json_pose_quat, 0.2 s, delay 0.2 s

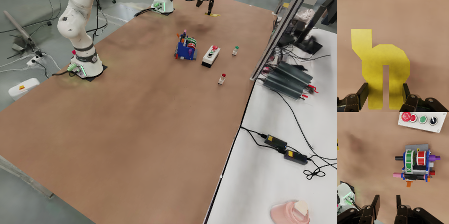R 490 -22 382, -29 33 -90, 20 -90 -39, 32. L 438 484 112, 8 -20 -98, 19 -96 21, 59. Camera 859 -1163 863, -24 55 -80, 88 47 6
{"right": {"position": [0.490, -0.022, 0.382], "rotation": [0.187, -0.966, -0.129, 0.125], "gripper": 0.032}, "left": {"position": [0.438, 0.484, 0.112], "rotation": [0.103, 0.989, 0.099, 0.028], "gripper": 0.059}}

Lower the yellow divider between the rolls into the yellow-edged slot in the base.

{"right": {"rotation": [0.187, -0.966, -0.128, 0.126]}, "left": {"position": [0.423, 0.402, 0.146], "rotation": [0.198, 0.978, -0.012, 0.058], "gripper": 0.018}}
